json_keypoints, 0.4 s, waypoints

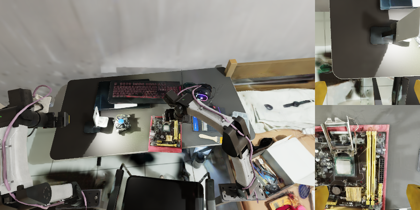R 363 -111 109, 23 4 -97, -8 -100 -6, 86. L 277 452 307, 46 2 -89, 3 -100 -1, 94. Camera -115 -6 972, 56 0 -83, -4 -100 -3
{"right": {"points": [336.2, -115.8, 226.3, 367.5, -58.0, 112.7, 359.3, -163.6, 106.2]}, "left": {"points": [222.6, 449.8, 413.9, 278.7, 394.9, 306.7, 275.8, 509.2, 307.5]}}

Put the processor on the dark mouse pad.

{"right": {"points": [345.7, -79.6, 198.2, 372.6, -26.0, 83.3, 363.3, -123.3, 77.5]}}
